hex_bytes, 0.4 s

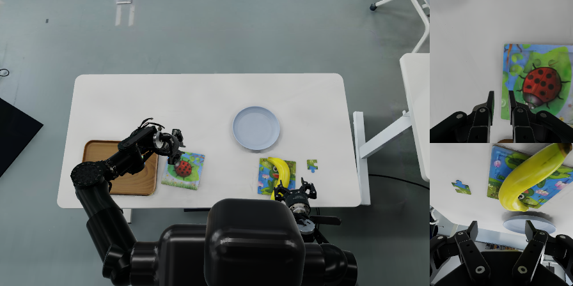R 282 1187 257, 5 67 74, -98 16 -8, 73. L -127 1214 389, 28 94 17, -13 22 -97, 21. Camera 1296, 0 95 32, 100 0 0

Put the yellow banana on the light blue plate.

9088988A97D88E59DE2D38CB8DD9246148057ECC5D
